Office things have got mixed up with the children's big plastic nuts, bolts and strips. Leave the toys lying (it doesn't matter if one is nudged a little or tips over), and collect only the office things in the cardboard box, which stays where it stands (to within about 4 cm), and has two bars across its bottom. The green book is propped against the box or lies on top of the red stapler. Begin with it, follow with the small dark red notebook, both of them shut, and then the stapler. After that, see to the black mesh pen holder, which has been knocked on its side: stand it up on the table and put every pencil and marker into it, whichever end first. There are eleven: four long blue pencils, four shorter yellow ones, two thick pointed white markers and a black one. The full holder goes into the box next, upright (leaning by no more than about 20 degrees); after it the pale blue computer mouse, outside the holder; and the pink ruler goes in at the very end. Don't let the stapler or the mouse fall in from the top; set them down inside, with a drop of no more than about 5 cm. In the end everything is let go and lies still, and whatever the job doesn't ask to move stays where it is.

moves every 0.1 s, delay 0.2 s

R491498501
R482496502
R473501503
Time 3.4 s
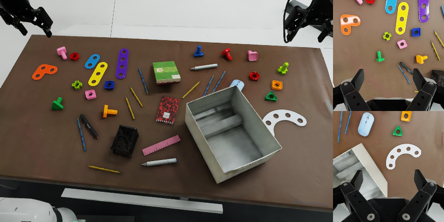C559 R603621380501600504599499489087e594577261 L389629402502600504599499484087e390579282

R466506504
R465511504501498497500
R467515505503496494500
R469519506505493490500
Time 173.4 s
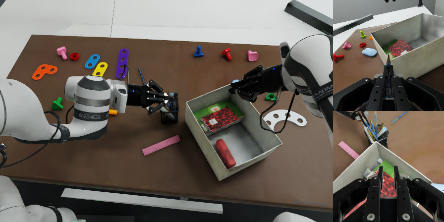C559 R552647357437571531544501590021e571581220 L504669362593535510502522402006e396577273

L496499501500499500505
L488489499
L481479496
L472467492499499501500
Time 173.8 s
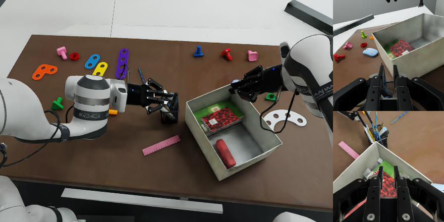C559 R552647357437571531544501590021e571581220 L504669363593535510503522403020e395577273

L464459486497499502500
L459464491492493505500
L457472498487487507500
L461487508484483509500
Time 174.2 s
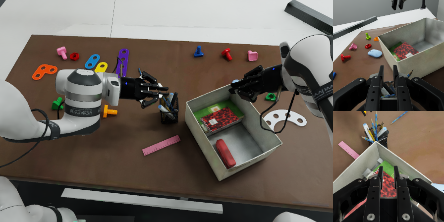C559 R552647357437571531544501590021e571581220 L498661366593535512505521402020e391577269

L467498516483481510500
L473508524482480511500
L477514530482480511500
L481514536482480511500
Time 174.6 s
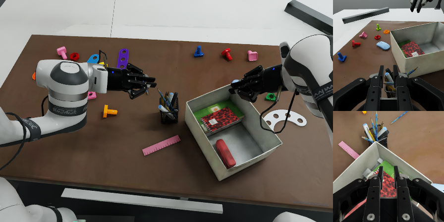C559 R552647357437571531544501590021e571581220 L487655371587543522522507403020e384577263

L484516541482479511500
L486519545482479511500
L488521547482479512500
L489522547483479512500
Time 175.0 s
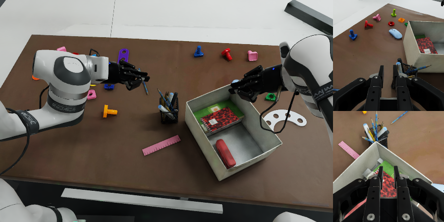C559 R552647357436571531544501590021e571581220 L481657380578555530541492409020e387577264

L489521548483478511500
L489520548483478511517
L489519548483478510517
L489518548483478510517
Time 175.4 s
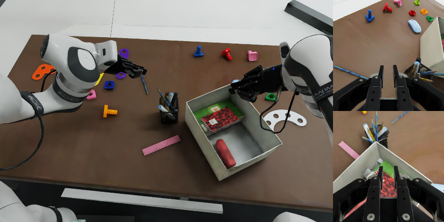C559 R552647357436571531544501590021e571581220 L476663392564569533560481423020e394577271

L490519547483478510505
L491520547483479510500
L491521547483479510500
L490523547483479510500
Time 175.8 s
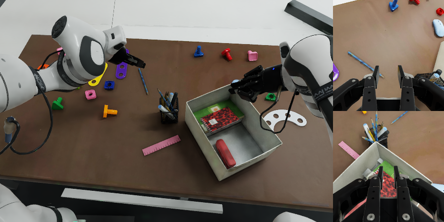C559 R552647357436571531544501590021e571581220 L472668405550580533578476442037e400579281

L488525547483478511500
L488528546483478511500
L488531544483478511500
L490534542483478512500
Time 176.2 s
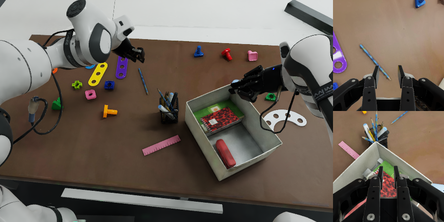C559 R552647357436571531544501590021e571581220 L470674415536589526590474465037e407584292

L490537539483478513500
L491540536484478513500
L491542533484478513500
L492545528484478513500
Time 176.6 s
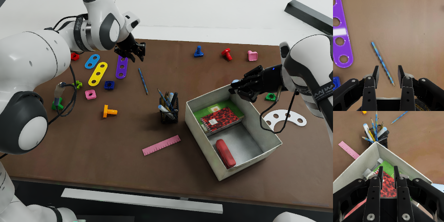C559 R552647357436571531544501590021e571581220 L467683424524596514597477490037e414593305

L491545524484478514500
L492533520490484512500
L493529518492486511500
L493525513493487510500
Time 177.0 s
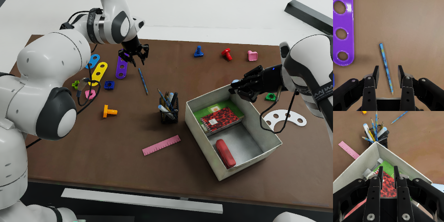C559 R552647357436571531544501590021e571581220 L466696429514599500598486513037e421606317

L492522510492487510500
L492519509494489509500
L492517510497492508500
L493515510499495506500
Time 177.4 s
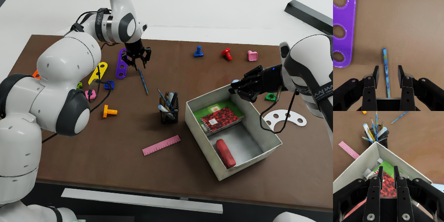C559 R552647357436571531544501590021e571581220 L467704430509599491597493525037e423616324

L493510508500497506500
L493508506500498505500
L493507505501498505500
L492507504501497505500
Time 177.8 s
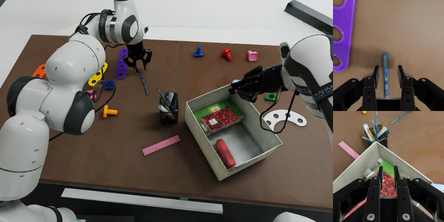C559 R552647357437571531544501590021e571581220 L467708431507599489596496528037e424622327

L492507504501497504500
L492508505501497504500
L493508505501498504500
L493509505501498504500
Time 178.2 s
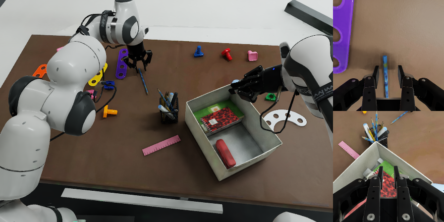C559 R552647357437571531544501590021e571581220 L467709431507599488596497528037e424623327

L493507505502498504500
L494505506502498504500
L494504506502498504500
L494503506502498504500
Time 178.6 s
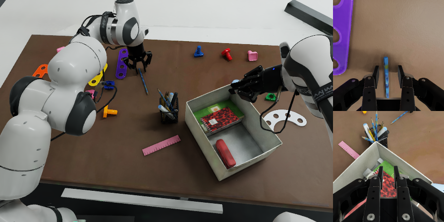C559 R552647357437571531544501590021e571581220 L466711431506599488596497528037e424624328

L494503506502498504500
L494503506502498504500
L494503505502498504500
L496502504501499503500
L498501503
hold
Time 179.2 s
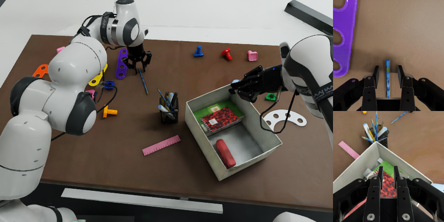C559 R552647357437571531544501590021e571581220 L465711432504599489595499530037e425624328

hold
hold
L499500498
L499500498
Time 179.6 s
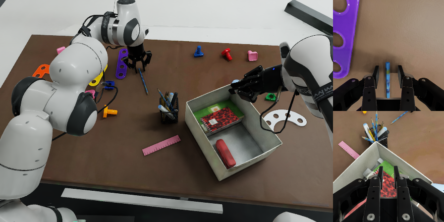C559 R552647357437571531544501590021e571581220 L465711433503599490595500530037e425625328

L499500498
L499500498
L499500498
hold
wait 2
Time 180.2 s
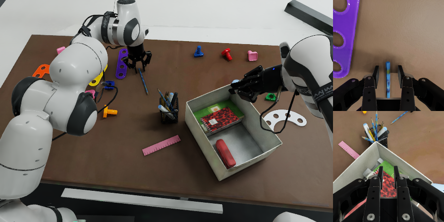C559 R552647357437571531544501590021e571581220 L465711433503599490595500530037e425625328

L500503499
L500505499
L500505499
L500505499
L500505499500500499462
L500505499500500499462
L500505499500500499463
L499506498500500500478
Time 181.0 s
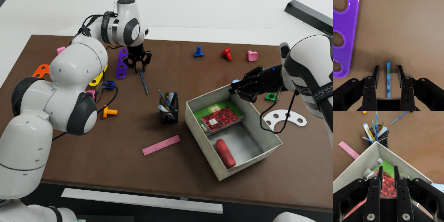C559 R552647357437571531544501590021e571581220 L465711433503599490595500530029e425625328

L499506498500500500493
L499506498500500500494
L499506498500500500494
L499506498
L499506498
L499506498
L499506498
L499506498
L499506498
L499506498
L499506498
L499495498
L499485498
L499474498503503497494
L499464499506506494494
L500449499510512490494
L500438495512516487494
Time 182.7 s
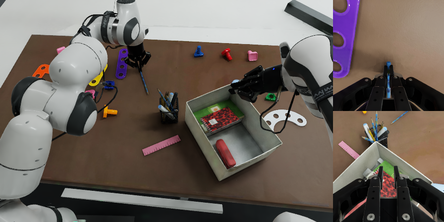C559 R552647357437571531544501590021e571581220 L465710434504600491596499530006e424623328

L502432490513518484494
L503431486514519483494
L506432483514519481494
L508435481514519481494
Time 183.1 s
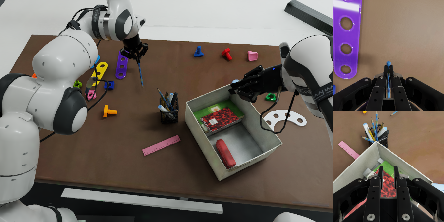C559 R552647357437571531544501590021e571581220 L464697437512599502598488515006e421613323

L510436479514519481494
L512437478515519481494
L514438475515519481494
L516439473515519482494
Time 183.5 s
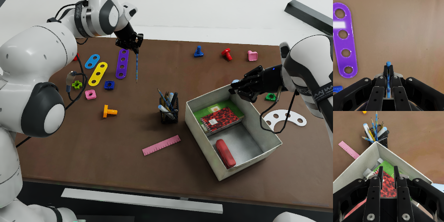C559 R552647357437571531544501590021e571581220 L465680436528595512596472493006e414600314

L518440470516519482494
L520441469516519482494
L521443466517518482494
L522445464517518482494
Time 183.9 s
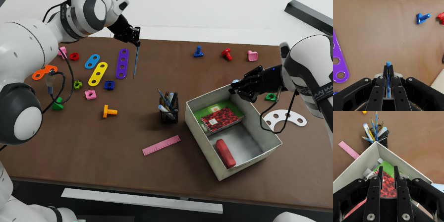C559 R552647357437571531544501590021e571581220 L469665431546587517587460471006e408592306

L523448462517518483494
L524450460517518483494
L525452459517517483494
L526454458517517483494
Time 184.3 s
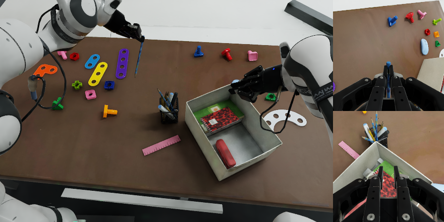C559 R552647357437571531544501590021e571581220 L476653423563576518572452449006e404586298

L526455456518517483494
L527455455518518483494
L524457456516517484494
L522458459515516484494
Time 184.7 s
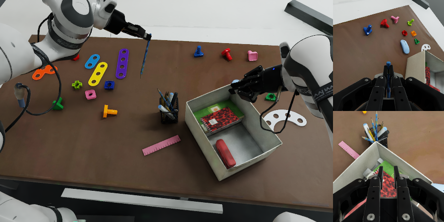C559 R552647357437571531544501590021e571581220 L484643414577562516553452431006e401583291

L520460462514514485494
L520462464514513485494
L520464464514513486494
L520465464514513486494
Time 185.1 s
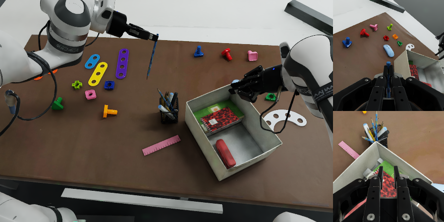C559 R552647357437571531544501590021e571581220 L492635404586550509535455417006e400581286

L521468463514513486494
L521471463513512486494
L515476471510508488494
L513483474510508489494
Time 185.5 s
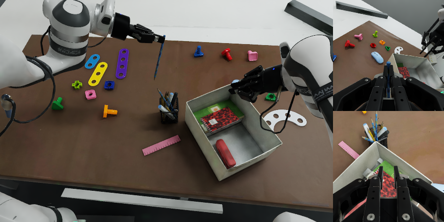C559 R552647357437571531544501590021e571581220 L498630396592539501518462409006e399580284

L512488476510507489494
L511491477510507489494
L509490482507505491494
L506492487506504492494
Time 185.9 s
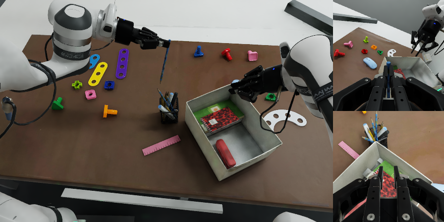C559 R552647357437571531544501590021e571581220 L502630389594532495507468406006e399580283

L505492491506503492494
L504493494506503492494
L504494495506503492494
L503494497506503492494
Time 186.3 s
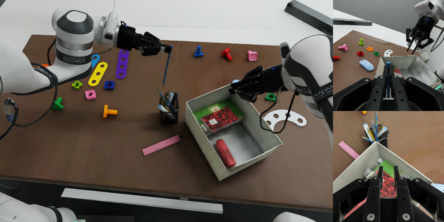C559 R552647357437571531544501590021e571581220 L503632386595529492501471404006e400580283

L503494498506503491494
L502493499505503491494
L501490499504502492494
L501487500504501494494
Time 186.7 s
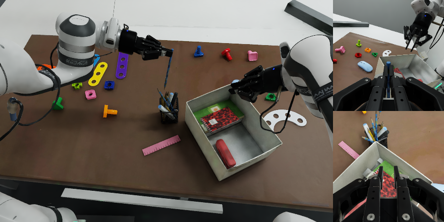C559 R552647357437571531544501590021e571581220 L504635385596527489496474403006e400580285

L501484500504500494494
L501482500503499494494
L501482500503499494494
L501482500503499494494
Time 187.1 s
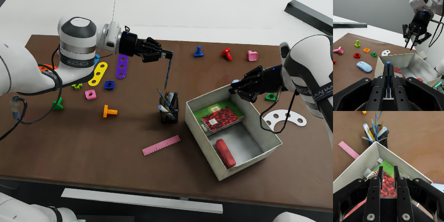C559 R552647357437571531544501590021e571581220 L504637385596526488494475403006e400581286

L500485499503500496494
L499488499502500498494
L499491499
L499494499
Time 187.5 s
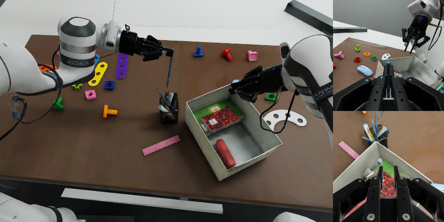C559 R552647357437571531544501590021e571581220 L504634385597522488494477403006e400581286

L500498499
hold
L501503499
L501503499
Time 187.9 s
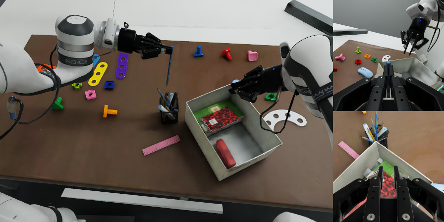C559 R552647357437571531544501590021e571581220 L504632385597521489494478403006e400580285

L501503499
L501503499
L501503499
L501502500
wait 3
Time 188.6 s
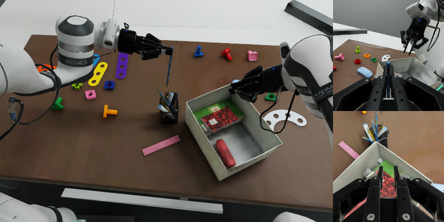C559 R552647357437571531544501590021e571581220 L504632385597521489493478403006e400580285

hold
R503498505501496498500 L500511497
R506496511502492495500 L500523494500500502494
R510501520503485491500 L498535491
R516509528503479488500 L496544491
R519518534502476487500 L495547491
R520525539501474487500 L495548492
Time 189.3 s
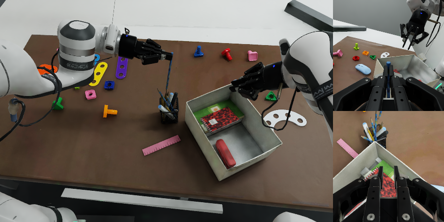C559 R553645358439573530540495592021e572581222 L504638382597523488493476403006e400581285

R521528540501473487500 L495546493
R520528540501472487500 L495544493
R520527539502473487500 L495541494
R519527539502473486500 L495539495
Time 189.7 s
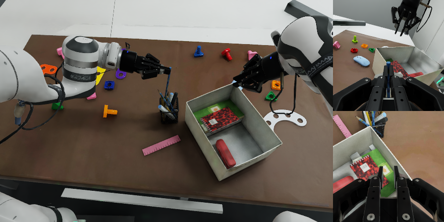C559 R557650366444581520519488598021e578577235 L502652379596523488493476403006e401581287

R520527538502473486500 L496533496
R520527538503473486500 L497527498
R520528539503473487500 L498517500
R520529539503473487500 L499508502
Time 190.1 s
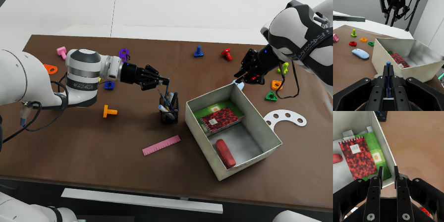C559 R562657374453588510494485599021e585576250 L500664376596523488493476403006e402582290

R520531538503474487540 L500503503502499499515
R519532538503474488540 L500501503502499499515
R518534536503474488540 L500501503502500499515
R517536535503473487540 L500502502502500500505
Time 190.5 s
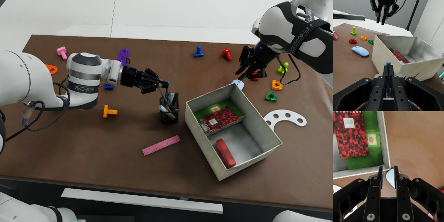C559 R567663383465593503469485594027e591577262 L500666376597523488494476403010e402583291

R516538534503473487537 L490493502
R515539533502473487525 L481483502
R514540531502473487512 L472477500503500505500
R514542530502474487500 L466473494504501509500
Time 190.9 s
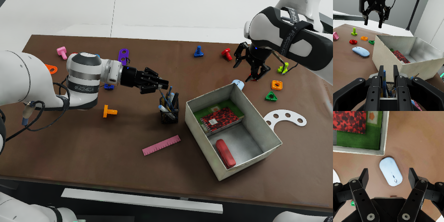C559 R572671390477597500447488584076e596581273 L499666377597523489494477403021e402583291

R514544528503474487500 L463480483504502514500
R514545526503474487500 L462488474504501517500
R513545522502478489500 L465502469503500519500
R512545519501483492500 L468513466503500519500
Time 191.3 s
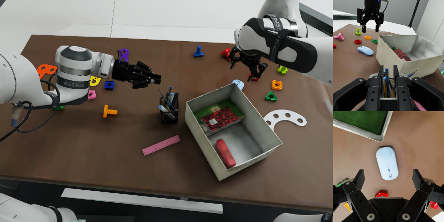C559 R574680397491600500428494570083e598584281 L492661378595529490496482402021e399581286

R512546517500488495500 L473524469503500519540
R512548515499492497500 L479531473504500519540
R511551512499494497500 L486536479504500520540
R509552509499494498500 L491538483504501520540
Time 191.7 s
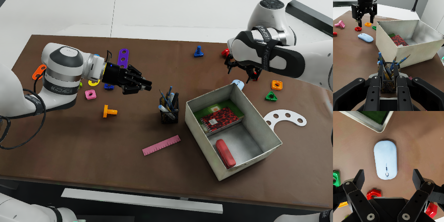C559 R576689400497600501420497560083e599588287 L483665372590544493499486401027e396578276

R508542507499495498500 L494538488504501519540
R507531504499495498500 L496536491504501519529
R507520503499495497500 L497526493502501515516
R508515502499495497500 L498524495502501514500
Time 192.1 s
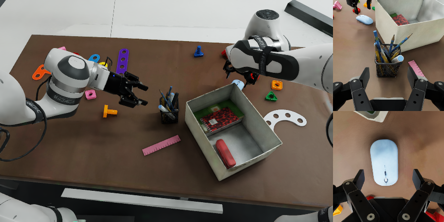C559 R576699402497600501419497559083e601591291 L481676369581558497501492400077e396577273

R508513502500496497500 L499523497501501513500
R508513502499496497500 L499524499501500512500
R506513502499496498500 L500520499501500510500
R504511502499497499500 L503517499501500510500
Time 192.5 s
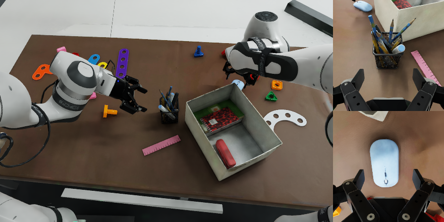C559 R577701402498600501419498558083e601592292 L480683368575566499502496400087e397578273

R501507502 L505513499501501510500
R500502503 L507510499501501509500
R500498503 L508508500500501509500
R500497502 L508508501500500508500
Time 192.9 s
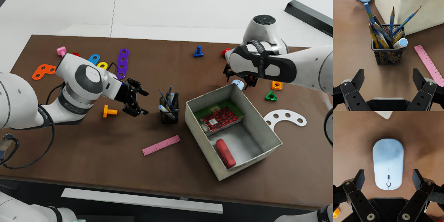C559 R578704402499600499417500556083e602593294 L481687368570571500503498400087e398578274

R500497501 L509508502501500508500
L508506503501500507500
L507504503500500506500
L505502504500500505500
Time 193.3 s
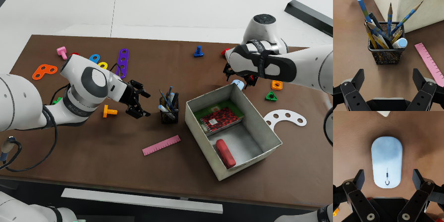C559 R578704403499600500417499556083e602593294 L483690367567574501503499400087e399578275

L503500505500501504500
L503500505500501503500
L503500505500501503500
L504500505
